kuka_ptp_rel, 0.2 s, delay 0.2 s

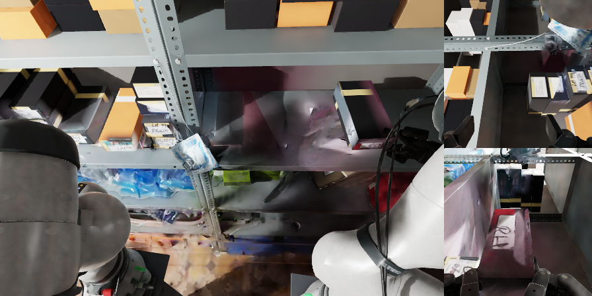R joints -24 33 -28 -120 74 66 113, 461 -449 125, 39 92 -1, 0 1 100, 55. L joints 83 -41 26 -164 -48 61 -141, 176 426 339, 82 -57 1, 1 0 -100, 88. Camera -114 -64 796, 57 13 -81, 15 -99 -5

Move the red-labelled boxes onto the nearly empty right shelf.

R: PTP_REL {A1 -0.74, A2 1.21, A3 0.49, A4 1.27, A5 0.81, A6 -0.14, A7 -0.07}
R: GRIP(15.0)
L: GRIP(89.0)
